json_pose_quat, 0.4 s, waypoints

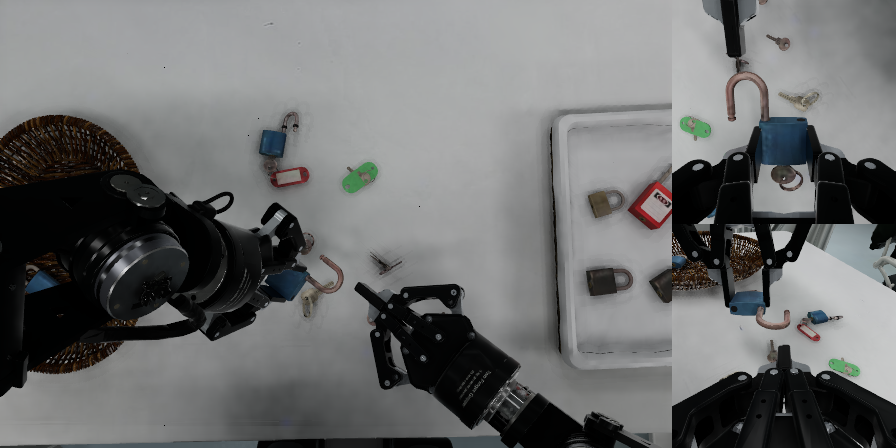R 309 -15 110, 59 73 -35, 80 -57 16, 0. L 322 70 118, -6 -34 -94, -81 57 -16, 35. Camera 311 5 703, 12 2 -99, 1 -100 -2
{"right": {"position": [0.309, -0.015, 0.110], "rotation": [0.200, -0.708, -0.416, -0.534], "gripper": 0.000}, "left": {"position": [0.322, 0.070, 0.118], "rotation": [0.105, 0.441, -0.880, 0.142], "gripper": 0.035}}

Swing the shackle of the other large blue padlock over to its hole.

{"right": {"position": [0.326, 0.013, 0.115], "rotation": [0.202, -0.706, -0.415, -0.538]}, "left": {"gripper": 0.000}}
